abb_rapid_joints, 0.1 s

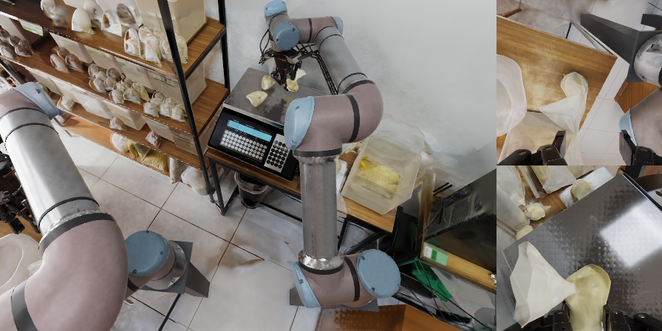R joints 102 -40 47 -83 -105 -21, 722 -84 232, -16 -30 -94, -59 79 -15, 33. L joints 134 -108 113 -64 -79 -137, 22 583 373, -50 -21 -84, 4 -97 22, 60. Camera -121 35 1058, 48 2 -88, 8 -100 2
T_ROB_R: MoveAbsJ [102.2,-40.3,46.6,-82.8,-105.0,-20.7], vmax, fine, tool0;
T_ROB_R: g_MoveTo 32.9;
T_ROB_L: MoveAbsJ [134.2,-108.5,112.8,-63.7,-79.1,-137.0], vmax, fine, tool0;
T_ROB_L: g_MoveTo 59.7;

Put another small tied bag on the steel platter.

T_ROB_R: MoveAbsJ [103.2,-39.2,45.1,-82.4,-105.6,-21.6], vmax, fine, tool0;
T_ROB_R: g_MoveTo 0.0;
T_ROB_L: g_MoveTo 60.1;
